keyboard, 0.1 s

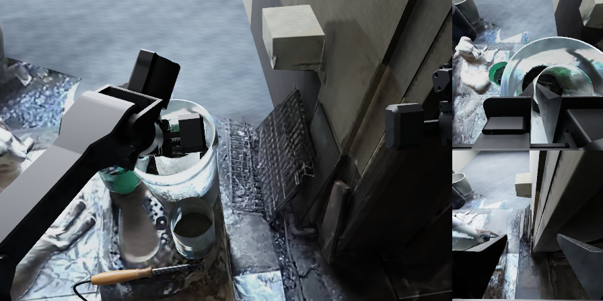R 308 424 387, -11 67 73, 99 2 14, 86. L -133 499 397, -9 82 57, 99 0 15, 2. Camera 700, 0 80 60, 100 0 0

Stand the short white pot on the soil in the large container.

L> f1 x2
